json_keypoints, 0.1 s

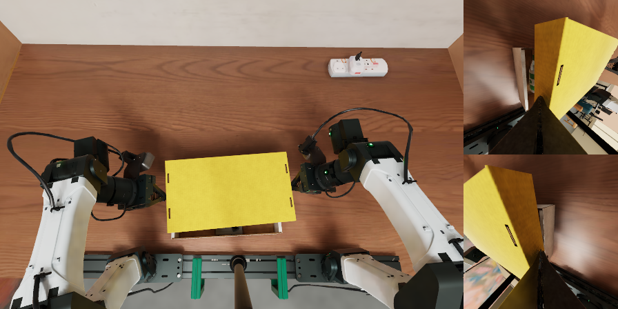R 207 -142 121, -5 54 -84, 4 -84 -55, 0. L 175 196 141, 5 -59 -81, 7 -80 59, 0. Camera 65 30 790, 32 -1 -95, 0 -100 1
{"right": {"points": [213.6, -207.1, 221.9, 206.9, -133.4, 127.0, 207.8, -150.1, 116.0]}, "left": {"points": [169.5, 266.6, 237.9, 176.1, 187.8, 147.1, 174.6, 203.9, 135.2]}}

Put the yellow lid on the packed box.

{"right": {"points": [198.3, -197.0, 224.8, 189.7, -113.9, 138.0, 191.0, -129.4, 125.4]}, "left": {"points": [160.8, 267.5, 235.4, 167.1, 184.7, 148.1, 165.6, 200.3, 135.6]}}
